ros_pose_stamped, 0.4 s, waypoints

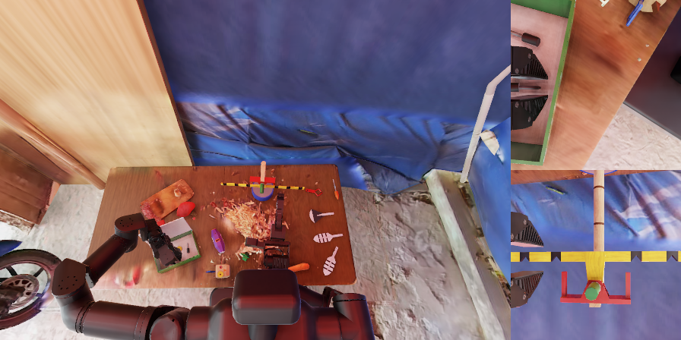R 447 -87 238, 99 -12 1, -1 0 100, 32. L 238 383 26, -21 -15 -97, -55 84 0, 20. Camera 64 8 1268, 45 1 -90, -1 -100 -1
right_pose: {position: {x: 0.4466, y: -0.0867, z: 0.2376}, orientation: {x: 0.529, y: 0.467, z: 0.469, w: 0.532}}
right_gripper: {position: 0.0315}
left_pose: {position: {x: 0.2378, y: 0.3825, z: 0.0264}, orientation: {x: 0.282, y: -0.950, z: 0.040, w: 0.124}}
left_gripper: {position: 0.0201}

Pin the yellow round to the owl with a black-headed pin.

right_pose: {position: {x: 0.4465, y: -0.0867, z: 0.2373}, orientation: {x: 0.528, y: 0.467, z: 0.470, w: 0.531}}
right_gripper: {position: 0.0323}
left_pose: {position: {x: 0.2388, y: 0.3829, z: 0.0196}, orientation: {x: 0.281, y: -0.951, z: 0.038, w: 0.123}}
left_gripper: {position: 0.0199}
